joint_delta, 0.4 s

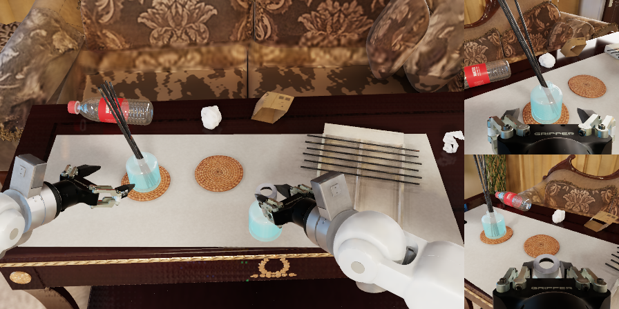R joints 17 40 -54 107 98 -26 31, 637 -47 122, 74 44 -50, 51 -86 0, 40. L joints -12 -28 48 -86 -77 25 11, 703 252 97, 73 -46 -49, -53 -85 0, 90. Camera 8 -3 886, 69 2 -72, 1 -100 -2

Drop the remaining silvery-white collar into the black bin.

R514500486500503505499488 L499502504497499501500501
